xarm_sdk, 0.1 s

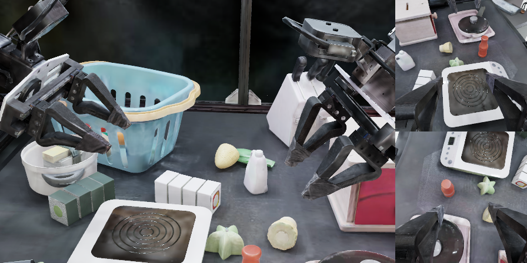R -93 -70 148, -10 67 -74, 98 20 4, 58. L -39 153 162, -12 -91 -40, -99 14 -3, 58. Camera -593 -6 425, 90 9 -42, 10 -100 0
right.set_servo_cartesian([-93.0, -69.6, 148.2, 176.9, -42.3, 103.4])
right.set_gripper_position(850)
left.set_servo_cartesian([-38.7, 152.7, 161.8, -175.9, -66.5, -102.0])
left.set_gripper_position(850)

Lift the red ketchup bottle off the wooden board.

right.set_servo_cartesian([-112.8, -64.7, 125.3, 180.1, -40.6, 105.5])
left.set_servo_cartesian([-55.9, 162.4, 147.7, -180.1, -63.2, -100.8])
